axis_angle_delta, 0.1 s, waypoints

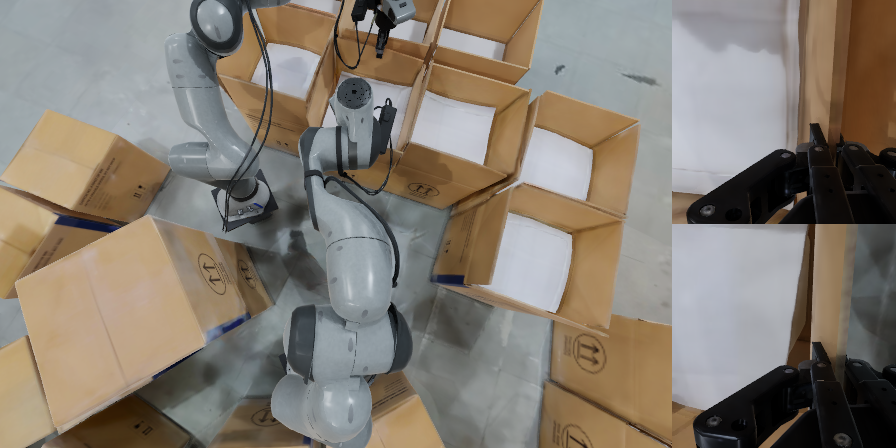R 420 274 453, 16 17 -97, -64 -73 -24, 7. L 659 542 458, -1 -1 -100, 67 75 -1, 6. Camera 184 -78 1204, 8 17 -98, 90 -44 0

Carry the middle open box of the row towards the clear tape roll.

right position: 0.2 0.1 2.4; rotation: 0.55 0.05 -0.83 1.3; gripper: 0.0
left position: 0.1 0.2 2.3; rotation: 0.11 -0.98 -0.17 0.3; gripper: 0.0
